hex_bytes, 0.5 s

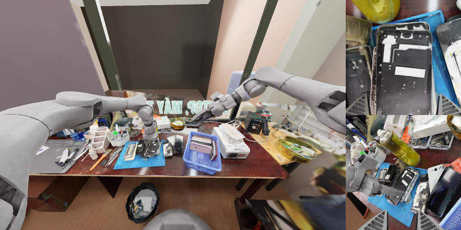R 149 354 527, -74 67 12, 66 66 35, 36. L -163 610 533, -1 100 8, 98 2 -18, 88. Base. Camera 667, 0 51 86, 100 1 0

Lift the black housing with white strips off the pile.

800800800800800800B3E7FE81D8327F17F07F4453800800800
